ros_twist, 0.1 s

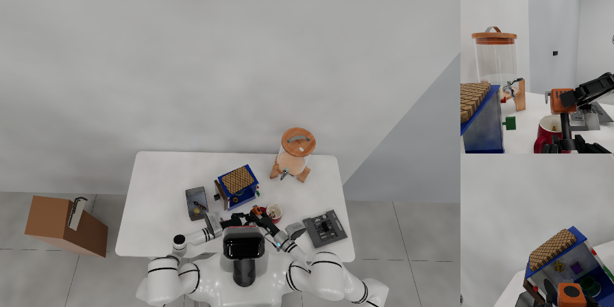R 290 -83 190, 78 57 -26, 31 -72 -62, 49. L 279 -45 146, 38 -89 -25, -92 -39 0, 26. Camera -93 44 1396, 50 -1 -87, -3 -100 0

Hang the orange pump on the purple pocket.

right_twist: {linear: {x: -0.001, y: 0.000, z: 0.008}, angular: {x: 0.04, y: 0.01, z: -0.01}}
right_gripper: {position: 0.044}
left_twist: {linear: {x: 0.000, y: 0.000, z: 0.000}, angular: {x: 0.00, y: 0.00, z: 0.00}}
left_gripper: {position: 0.000}
